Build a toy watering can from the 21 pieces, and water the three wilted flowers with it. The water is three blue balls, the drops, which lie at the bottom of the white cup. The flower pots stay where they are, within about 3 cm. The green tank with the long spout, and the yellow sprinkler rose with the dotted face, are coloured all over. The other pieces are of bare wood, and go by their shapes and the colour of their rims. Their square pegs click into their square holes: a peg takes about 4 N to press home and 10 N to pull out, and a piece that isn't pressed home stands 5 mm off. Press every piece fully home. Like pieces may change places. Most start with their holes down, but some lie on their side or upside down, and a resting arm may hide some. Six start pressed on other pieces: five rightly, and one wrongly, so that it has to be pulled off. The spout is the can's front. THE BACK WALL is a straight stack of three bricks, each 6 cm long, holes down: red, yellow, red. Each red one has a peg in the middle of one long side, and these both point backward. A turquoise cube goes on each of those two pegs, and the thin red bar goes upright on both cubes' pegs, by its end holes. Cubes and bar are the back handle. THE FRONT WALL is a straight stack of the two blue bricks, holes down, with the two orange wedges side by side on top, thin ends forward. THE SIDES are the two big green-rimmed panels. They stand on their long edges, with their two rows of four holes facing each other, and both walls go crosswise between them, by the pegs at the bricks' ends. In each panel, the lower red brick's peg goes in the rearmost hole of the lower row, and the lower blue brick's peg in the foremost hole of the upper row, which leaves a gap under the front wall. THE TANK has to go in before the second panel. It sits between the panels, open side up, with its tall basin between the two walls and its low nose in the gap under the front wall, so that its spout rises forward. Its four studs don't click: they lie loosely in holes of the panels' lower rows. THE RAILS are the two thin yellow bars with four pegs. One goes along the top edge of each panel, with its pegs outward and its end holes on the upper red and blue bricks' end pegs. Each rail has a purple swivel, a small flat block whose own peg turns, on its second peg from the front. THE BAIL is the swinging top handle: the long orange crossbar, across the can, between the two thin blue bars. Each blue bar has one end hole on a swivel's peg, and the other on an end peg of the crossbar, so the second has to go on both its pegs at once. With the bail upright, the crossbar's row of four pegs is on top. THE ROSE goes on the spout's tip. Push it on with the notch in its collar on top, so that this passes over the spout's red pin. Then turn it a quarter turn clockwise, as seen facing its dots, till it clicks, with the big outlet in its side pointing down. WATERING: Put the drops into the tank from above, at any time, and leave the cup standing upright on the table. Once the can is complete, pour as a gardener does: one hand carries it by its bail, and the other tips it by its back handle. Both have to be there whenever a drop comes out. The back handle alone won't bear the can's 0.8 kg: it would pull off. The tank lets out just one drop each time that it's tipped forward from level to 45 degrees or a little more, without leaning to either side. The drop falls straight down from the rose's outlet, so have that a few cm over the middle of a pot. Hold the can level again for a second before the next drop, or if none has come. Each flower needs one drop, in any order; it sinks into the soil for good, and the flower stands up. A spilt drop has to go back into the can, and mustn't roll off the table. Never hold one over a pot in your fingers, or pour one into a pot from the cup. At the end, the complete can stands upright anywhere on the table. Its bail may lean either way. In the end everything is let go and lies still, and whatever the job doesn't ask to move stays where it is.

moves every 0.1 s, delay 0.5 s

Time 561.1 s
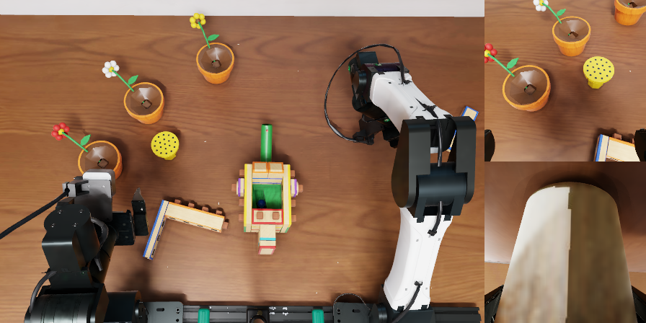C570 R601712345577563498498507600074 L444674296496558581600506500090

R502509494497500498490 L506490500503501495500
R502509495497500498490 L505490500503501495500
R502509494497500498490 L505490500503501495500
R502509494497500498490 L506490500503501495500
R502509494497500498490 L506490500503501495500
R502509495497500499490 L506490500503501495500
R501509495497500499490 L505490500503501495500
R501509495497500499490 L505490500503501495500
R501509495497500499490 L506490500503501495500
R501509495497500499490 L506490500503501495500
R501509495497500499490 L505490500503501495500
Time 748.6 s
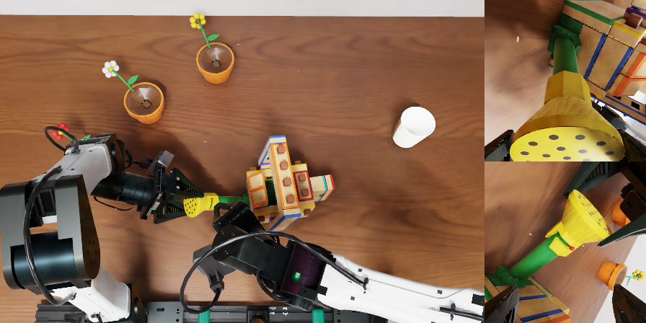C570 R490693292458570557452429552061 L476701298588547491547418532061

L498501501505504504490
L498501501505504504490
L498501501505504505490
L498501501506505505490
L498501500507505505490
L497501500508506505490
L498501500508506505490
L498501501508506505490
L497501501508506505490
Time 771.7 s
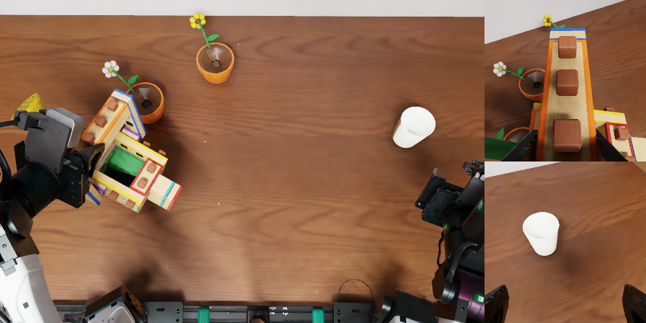C570 R591671304528554580594500467074 L443647307536555575589503455031

R422488510505472500500 L514489499506507494490
R421490502504472501500 L513490499505507494490
R421488497505473501500 L512491499504506495490
R421489489505474502500 L509493499503505496490
R422490484504474502500 L507495499502504497490
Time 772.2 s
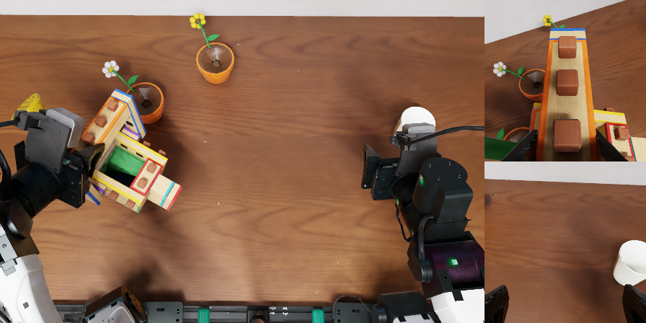C570 R561671318491550586599500510074 L443646307536555575589503455031

R425491477504475502500 L507495500502504497490
R426492473504475502500 L507495500502504497490
R428492466504475503500 L507495500502504497490
R431493462503476503500 L507495500502504497490
R438493461503478503500 L507495500502504497490
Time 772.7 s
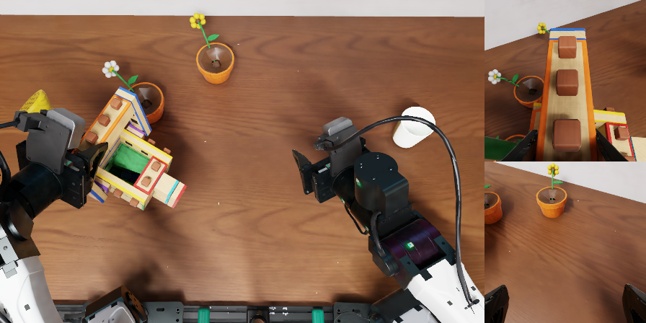C570 R527671318458547578588500548074 L445645307539552576588502453031

R443494463503480503500 L506496500502503497490
R453495471502484502500 L504497500502502498490
R460496478502487502500 L502498500
R470495488502492502500
R477495493502494501500
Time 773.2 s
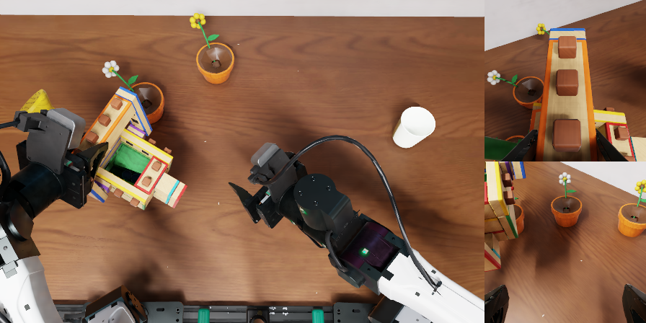C570 R497671305432542560567500575074 L445645307540551576588501452031

R483494496501496501500
R487492498502497502500
R489490497502497502500
R491491497501498501500
R491492496
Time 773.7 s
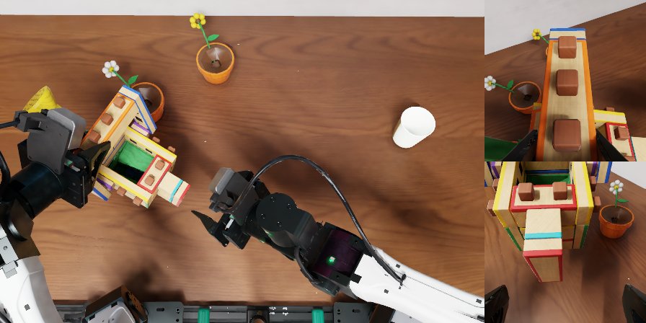C570 R482673296422541548553500585074 L446644307543549576587501450031

R491492496
R492493497
R493494497
R493494497
R493494497
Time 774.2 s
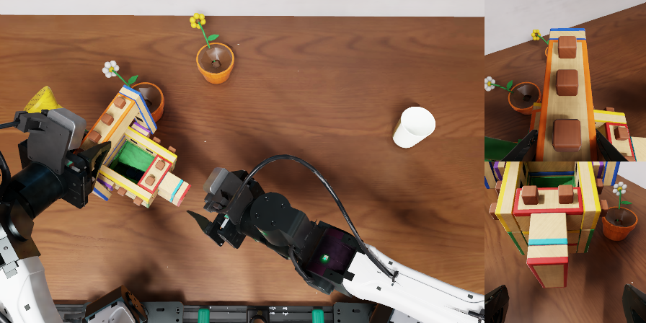C570 R480673296422540548552500585074 L446644307543549576587501450031

R493494497
R493494497
R494495498
R497497499
R498499500
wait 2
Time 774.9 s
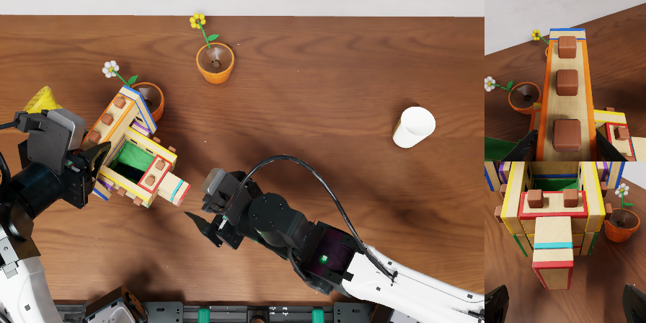C570 R479672296421540547551500586074 L446644307543549576587501450031

hold
hold
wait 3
R498501500501499500500
R496501501
R491503503501499501500
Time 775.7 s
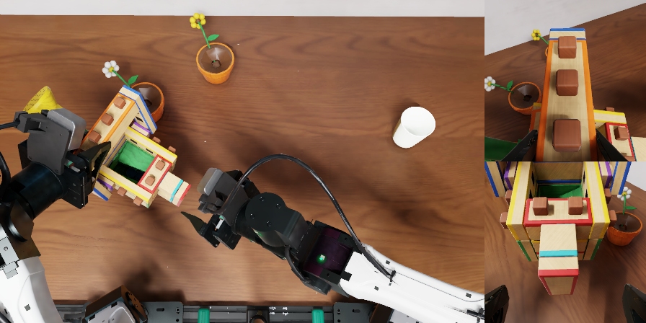C570 R478672296421539546551500586074 L446644307543549576587501450031

R487502505502499502500
R484504506
R483506507501499501500
R482505508
R483505509
R485504508
R488503506
R491502505
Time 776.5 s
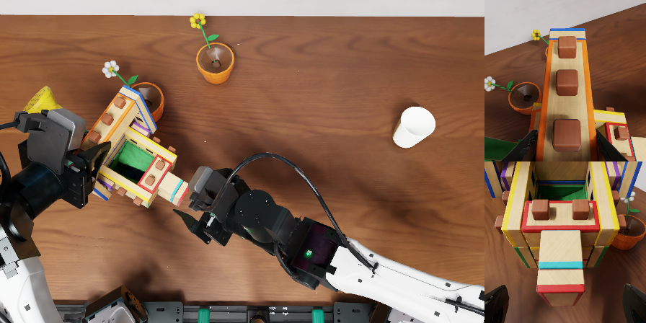C570 R472674298420538546550499587074 L446644307543549576587501450031

R493501504
R495499503
R496499502
R497498501
R498498501
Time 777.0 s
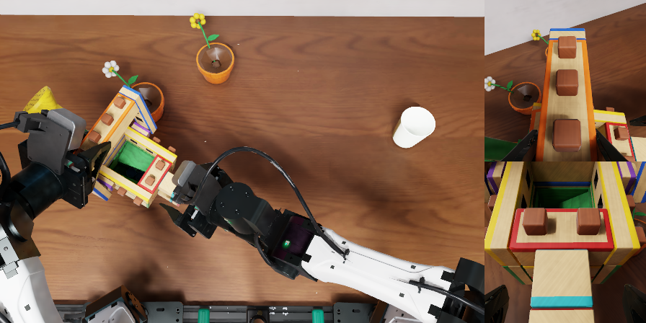C570 R467677301420539546550499587074 L446644307543549576587501450031

hold
hold
R499499500501499501495
R499499500501499501495
R500500500500499501495
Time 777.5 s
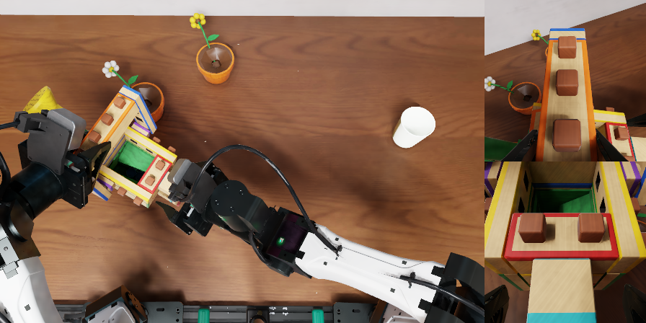C570 R465677302420539546550499587074 L446644307543549576587501450031

R500501500500500501495
R500502500500500500495
R501503500500500500495
R501503500500500500495
R501503500499500500495
R501503499499500499495
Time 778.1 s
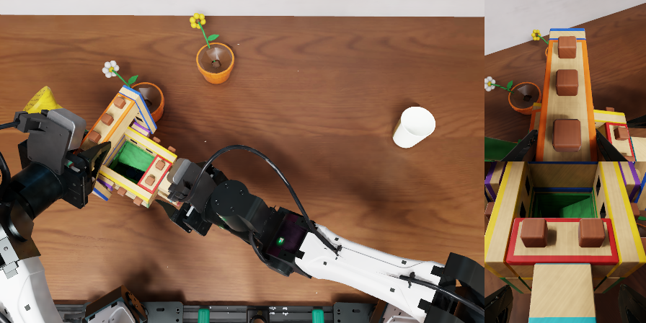C570 R465676302419537546549499587067 L446644307543549576587501450031

R501503499499500499495
R501503500500500499495
R501502500500500500495
R501502500500500500495
R501502500500500500495
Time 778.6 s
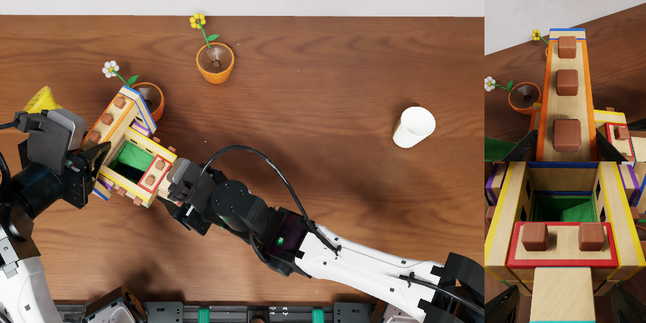C570 R465676302419537546549499587059 L446644307543549576587501450031

R501503500500500500495
R501503500499500500495
R501504499499500499495
R502504499499500499495
R502504500499500499495
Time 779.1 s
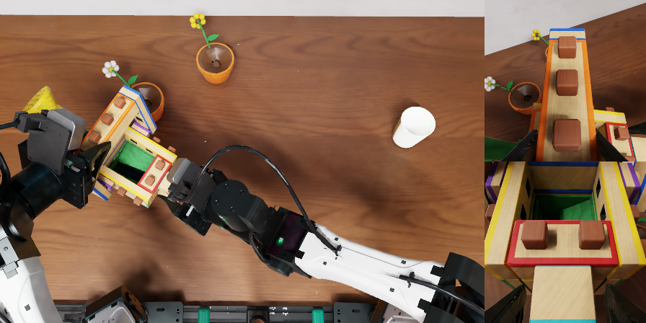C570 R465676302419537546549499587049 L446644307543549576587501450031

R501504499499500499495
R501504499
R501504499
R501504499
R501504499
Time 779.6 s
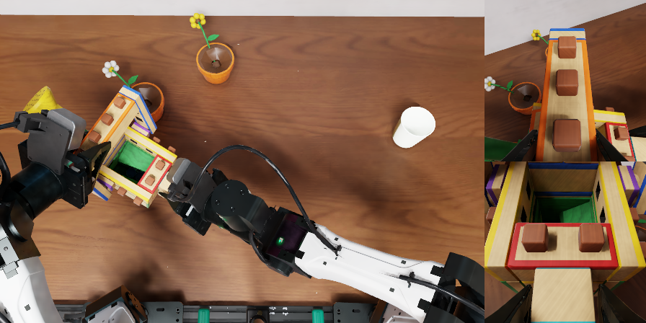C570 R465676302419536546549499587039 L446644307543549576587501450031

R501504499
R501504500499500499495
R501503500500500499495
R501503499500500500495
R501503500500500500495
R502503500499500499495
R502503500500500499495
R502503500500500500509
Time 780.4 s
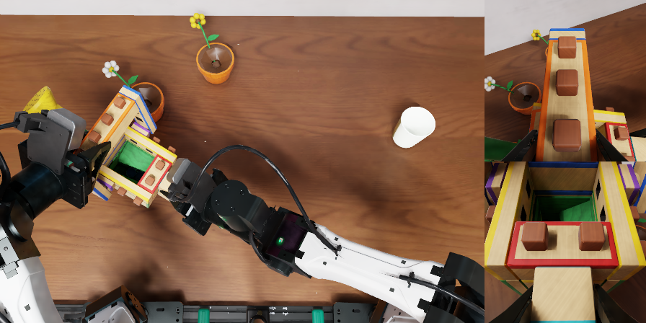C570 R465676302419537546549499587033 L446644307543549576587501450031

R502503500
R502503500
R502503500
R502503500
R502503500
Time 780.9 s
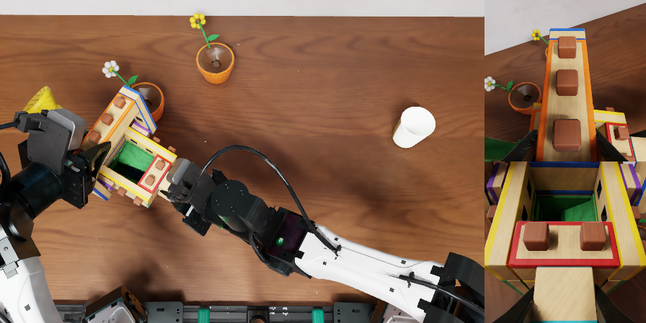C570 R465676302419537546549499587032 L446644307543549576587501450031

R502503500
R502503500
R502503500
R502503500
R501503500
R501503500
R501503500
R501503500
R501503500
R501503499
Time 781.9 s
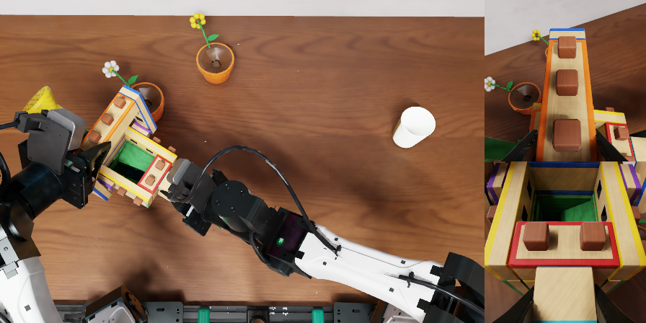C570 R465676302419536546549499587032 L446644307543549576587501450031

R501503499
R501502499
R501502499
R501502499
R501502499
R501502499
R501502499
R501502500
R501502500
R500502499
R500502499
R500499499
R500497500
R500493500
R501489500
R500483500
R500478500
R499472501
R499467501
R498462501502500504500
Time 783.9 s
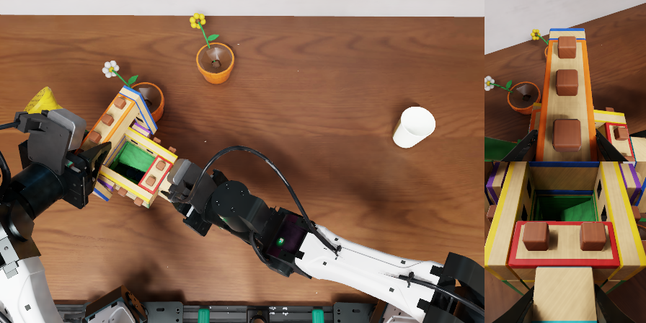C570 R465676302419537546549499587032 L447644307543549576587500450031

R498457502503500505500 L499499500
R497454503503500506500
R496451503504500507500
R495448503505500509500 L498499500
R494445504505500510500
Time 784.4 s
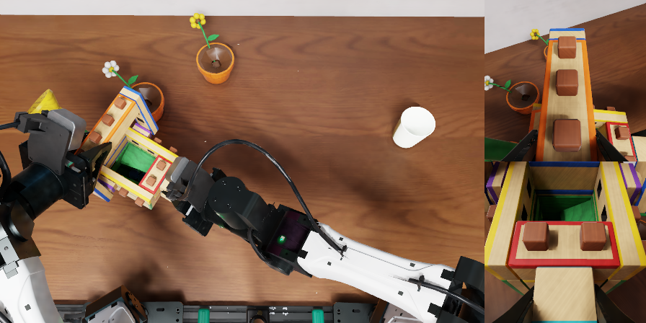C570 R466675301421542545549499587032 L447644307544549575587499450031

R494447504506500510500
R494446504506500511500
R494447504506500510500
R495448504505500510500
R494448504506500510500
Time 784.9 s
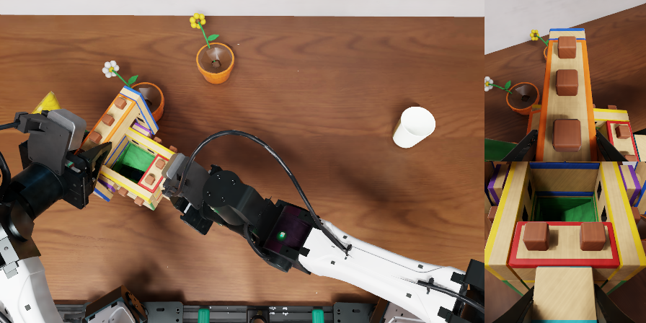C570 R466673301423547543549499587032 L447644307544549576587500450031

R494448505506500510500
R494449505506500510500
R494450505506500511500 L502499500
R494452505506501511500 L502499500
R495454505506501510500 L502499500
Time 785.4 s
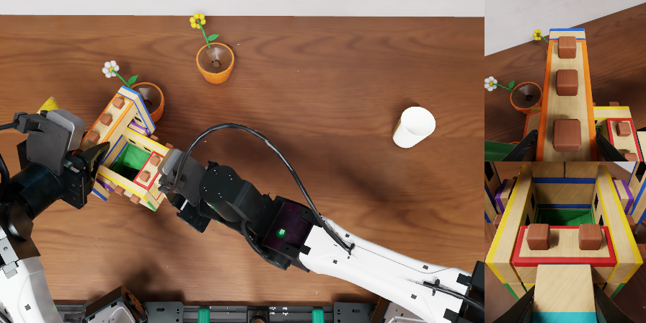C570 R465670301423547543548499588032 L446644307543549576587502450031

R495455505506501510500 L502499500
R495455505506501510500 L503499500
R496456505506501510500 L503499500
R496457505506501510500 L502499499
R496457504506501510500 L502498499
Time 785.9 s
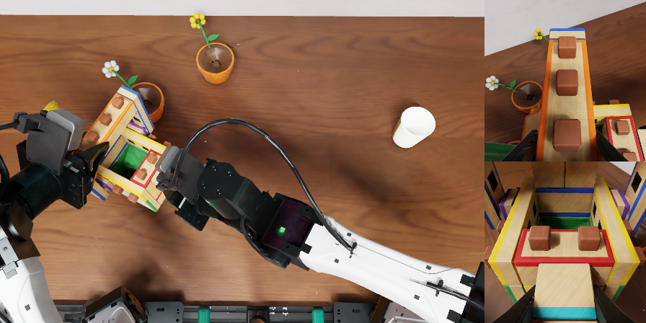C570 R465667301423547543548499588032 L446644307542549576587502451031

R496457504506501510500 L503498500
R496457505506501510500 L503498500
R496457504506501509500 L503498499
R496457504506501509500 L502499499
R496457505506501510500 L503498500
R496457505506501510500 L503498500
R496458504506501510500 L503499500
R496458504506501510500 L502499499
R496458504506501510500 L502499499
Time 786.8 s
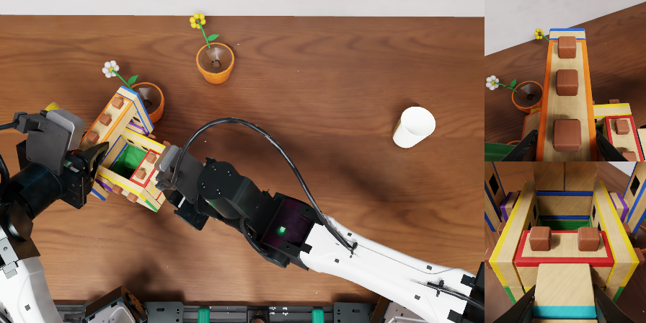C570 R464667301422547543548499588032 L445644307542550576587502451031

R496458504506501509500 L503498500
R496458504506501509500 L503498500
R497461504505501509500 L503499499
R498465504505501508500 L503500499
R498466503505501508500 L503499499
R498466503505501508500 L503499499
R498467503505501508500 L503500499
R498468503504501507500 L503499499
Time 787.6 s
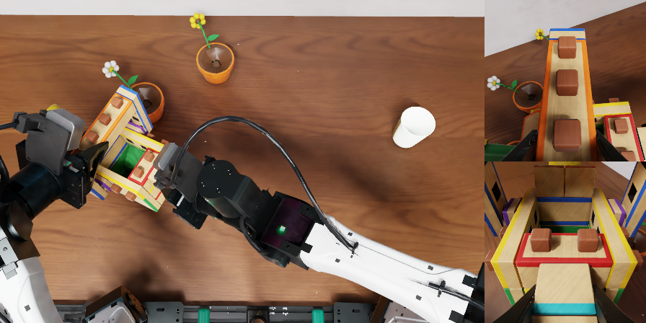C570 R464665302422545543548499588032 L445644307541550576587503451031

R498470503504501507500 L504499499
R499470503504501506500 L504499499
R499472503504501506500 L503499499
R499472503504501506500 L503499499
R499472503504501506500 L504499499
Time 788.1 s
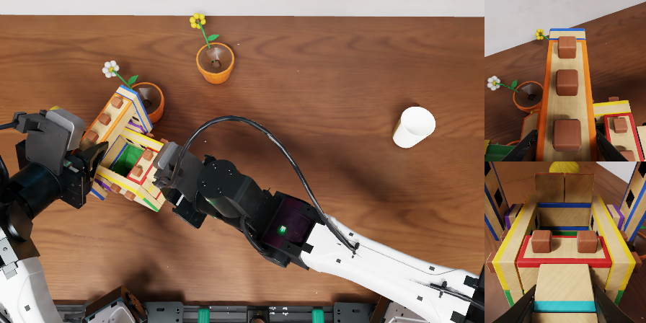C570 R464664302421544543548499588032 L445644307541550576587503451031

R499472503504501506500 L504499499
R499473503504501506500 L504499499
R499473503504501506500 L503499499
R499473503504501506500 L503499499
R499473503504501506500 L503500500
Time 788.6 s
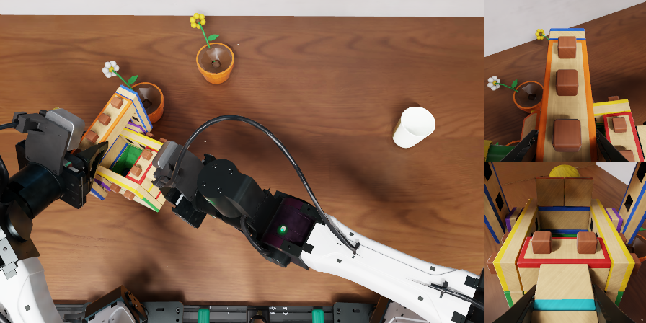C570 R464663302421543543548499588032 L445644307541550576587503451031

R498473504504501506500 L503500500
R498473504504501506500 L503500500
R498474504503501505500 L504501500
R499476505503501504500 L504501500
R499477505502501503500 L503502500
R499481506502501502500 L504502500
R498484506 L503503500
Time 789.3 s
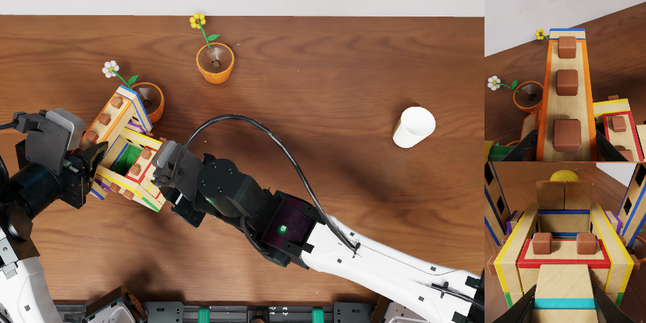C570 R463662302421542544548499588032 L445644307541550576587503451031

R497487507 L503504500
R495488507 L502505500
R494489508 L501506501
R494495507 L500507501
R494496507 L500508501
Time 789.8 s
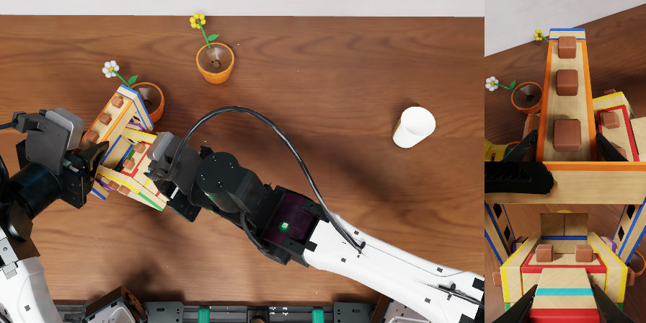C570 R462655303419538545548499588032 L446644307542549576587502451031

R493496507 L499509500
R493496507 L499509500
R493496507 L499509500
R492496507 L499509500
R494498507 L499509500
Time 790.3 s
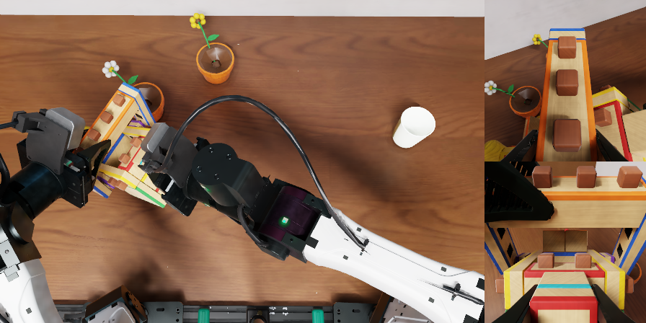C570 R461650304419537545548498588032 L447642307543547577587501450031

R494499506 L499509500
R495500506 L499509500
R496500505 L499509500
R496500505 L499508500
R497499505 L499506500
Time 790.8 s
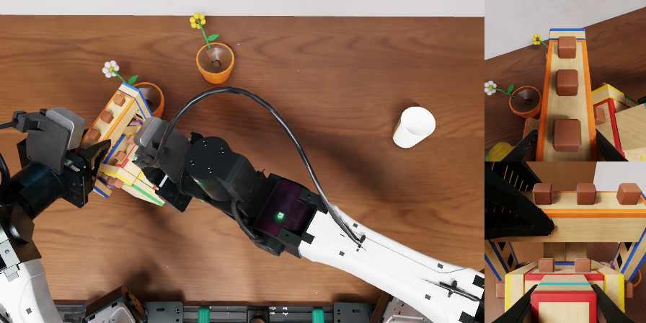C570 R459647305419537545548498588032 L447642307543547577587501450031

R497499505 L498504500
R497498504 L498503500
R497498505 L498503500
R497498505 L498503500
R497498504 L498503500
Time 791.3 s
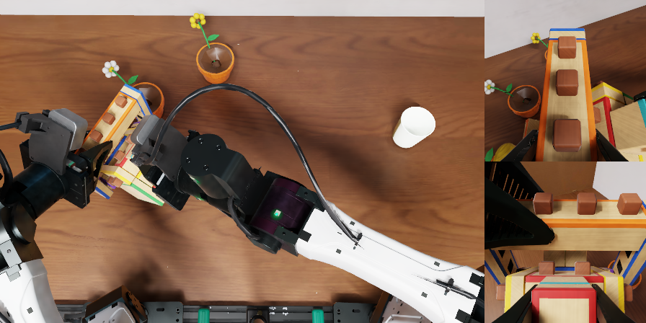C570 R458647306419538545548498588032 L447644307544548576587501450031

R497498504 L498503501
R497498505 L498503501
R497498505 L498503500
R497498504 L498503500
R497497504 L498502500
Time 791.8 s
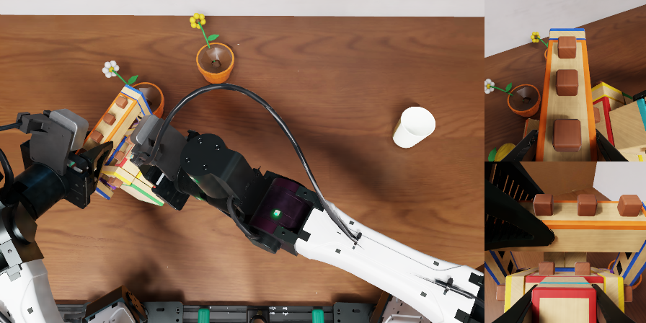C570 R458648306419538545548498588032 L447644307544548576587501450031

R497497504 L498502500
R497497505 L498502501
R497497504 L498502501
R497497504 L498502500
R497497504 L498502500
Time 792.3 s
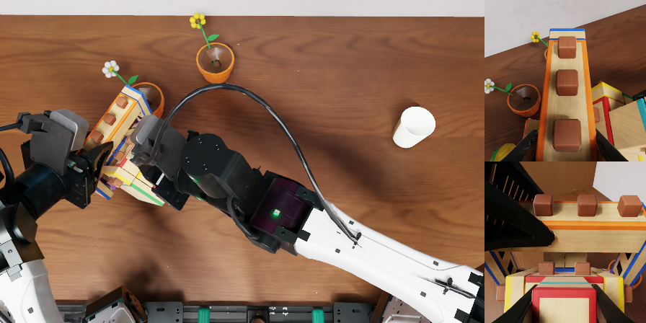C570 R458648306419538545548498588032 L447644307543548576587501450031

R497497504 L498502500
R497497504 L498502500
R498498504 L498502500
R499498503 L498502500
R500498503 L499501500
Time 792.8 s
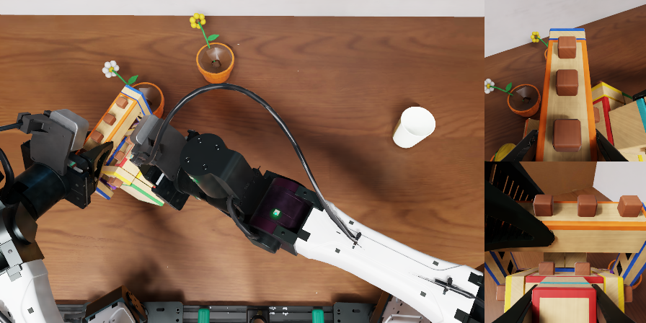C570 R458648306419538545548498588032 L447644307543548576587501450031

R500498503
R500498502
R501499503
R501499502
R500502502
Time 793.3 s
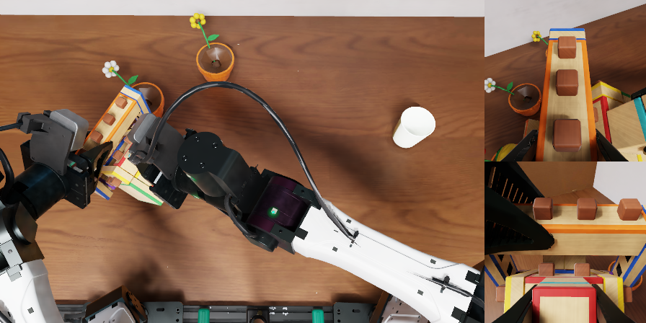C570 R457647306419538545548498588032 L447644307543548576587502450031

R500506503
R501511502 L500500500
R503515500 L501499499
R506522498 L501497499
R510526496 L503495498
R513530494498500497500 L505492497
R516532493498501496500 L507488497
R516536494498501495500 L508485498
R516540494498501494500 L508481498503502499490
R517540494498501493500 L508479498504502500490
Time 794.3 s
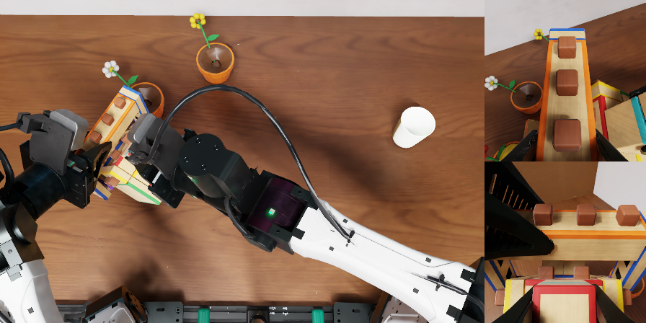C570 R456648307417534545547499588032 L446645307541550576588502452031

R518540493498501492500 L508475498505502500490
R518541494498501491500 L508472499506502501490
R518542494498501490500 L508469499507502501490
R517545494498501490500 L507469499508503501490
R517547495497501489500 L507468499508503501490
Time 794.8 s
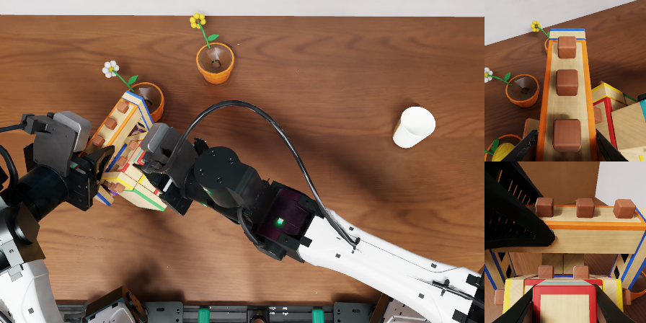C570 R459650305416530545547501588032 L447647306541553574588498452031

R516550495497501489500 L508468499508503502490
R516552496497501488500 L509467499509503502490
R515555496497501487500 L510467499509503501490
R514556497497501487500 L510467498509504500490
R514558498497502487500 L512466499509504500490
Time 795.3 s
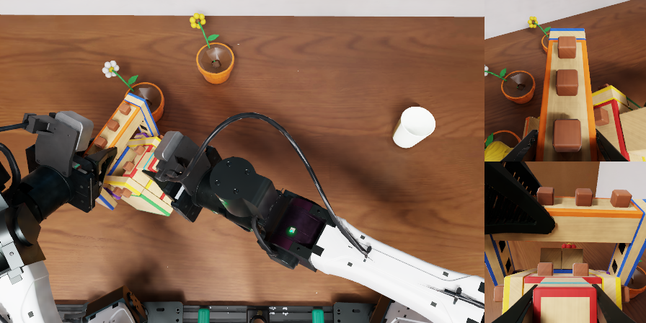C570 R462651302415527545547502588032 L448646305541554573588496453031

R514560499496502486500 L513465500509505500490
R514562503496503485500 L514467505509507499490
R514564507496504484500 L515468509509508498490
R515566513495507484500 L517470516510510498490
R515567518495508484500 L519471520510512498490
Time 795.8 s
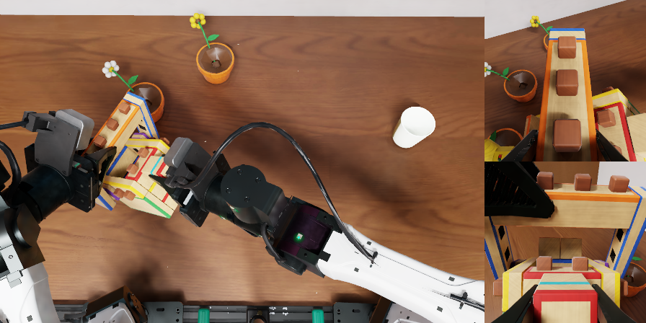C570 R464652301414525545547502588032 L449644305540555573589498454031

R514567522495510484500 L519473525510513498490
R514568523494511483500 L519474527510514497490
R515568525494511483500 L520475529511515497490
R515565526495512484500 L520473529512516497490
R514562526495512485500 L521470530512516497490
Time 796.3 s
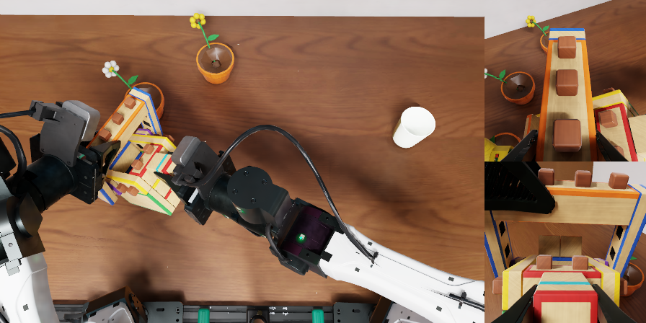C570 R466653304416523549551503586032 L450644308542557571587498450031

R514560526495512485500 L521469529513517497490
R513556519495509485500 L519466520513514497490
R513555516495508485500 L519465517513513497490
R513553516495508485500 L519463516514513497490
R513553517495508485500 L519464517514513496490
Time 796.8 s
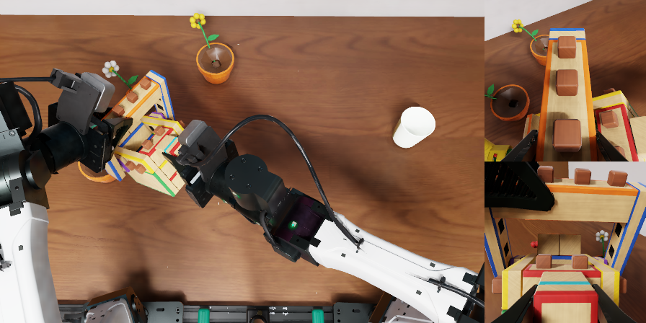C570 R469659314423524559562505578033 L453650322551558563580495440031

R512553512495506485500 L517464512513512496490
R512553510495506486500 L516463509513511496490
R511551509495505486500 L516462509513511496490
R511551510495505486500 L516462509513511496490
R512552509495506486500 L517463509513511496490
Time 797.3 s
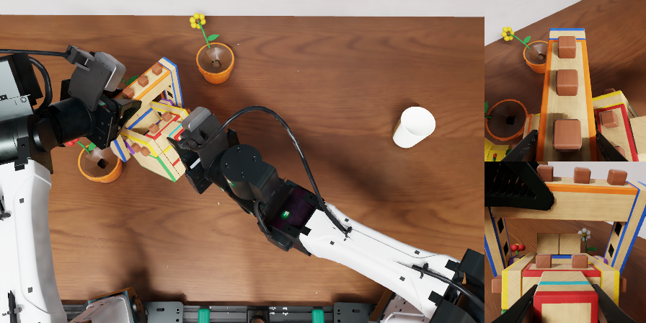C570 R470661321428525565568505573033 L455652329555559559575495434031

R512551507495505486500 L516463506513510496490
R512551507494505486500 L516463506513510496490
R512550508494505486500 L516462507513510495490
R512550508495505486500 L516462506513510495490
R512550506495504486500 L516462504513509495490
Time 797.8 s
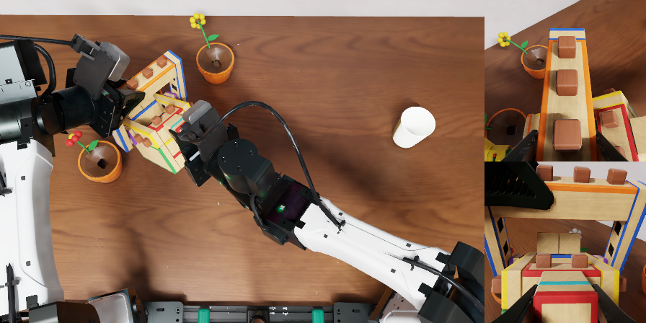C570 R471662324431525568571505570033 L455653334558558557572495431031

R512549504495503486500 L516461502513509495490
R512548503495503486500 L515460501513509495490
R511549503494503486500 L515461501512508495490
R511548503494503486500 L515461501512508495490
R511548503495503486500 L515461501512508495490
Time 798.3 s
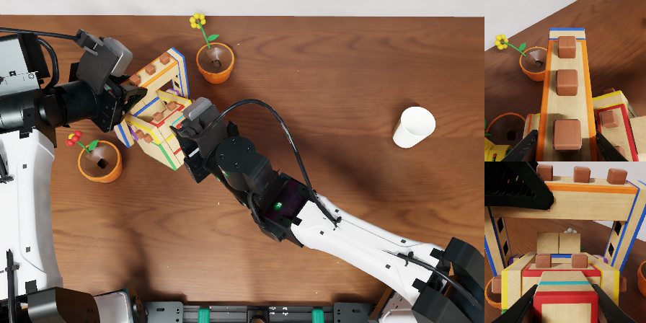C570 R471663326433526570573505568033 L456654336560558555570495429031

R511549502495503486500 L515461501512508495490
R511549502494503486500 L515461501512508495490
R511549502494503486500 L514461500512508495490
R511549502494503486500 L514461500512508495490
R511549502494502486500 L514462500512508495490
R511549502494502486500 L514462500512508495490
R511549502494502486500 L514462500512508495490
R511549502494503486500 L514462500512508495490
R511549502494503486500 L514462500512508495490
R510546502495502487500 L514463499511508495490
R510546501495502487500 L514468498509507494490
R509547501495502487500 L514476496506506493490
R509546500495501488500 L515484493503506493490
R508543499495501489500 L515487492501506492490
